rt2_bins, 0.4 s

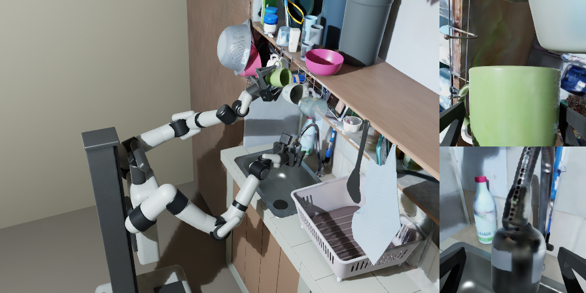R 703 -58 -184, 87 49 -7, 50 -87 -1, 89. L 600 -50 173, 91 1 42, 42 -20 -89, 89. Base. Camera -187 -1557 1000, 28 78 -56, 94 -34 0

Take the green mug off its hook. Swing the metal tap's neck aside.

0 128 129 130 127 127 129 3 128 128 128 128 127 128 3 128 128 128
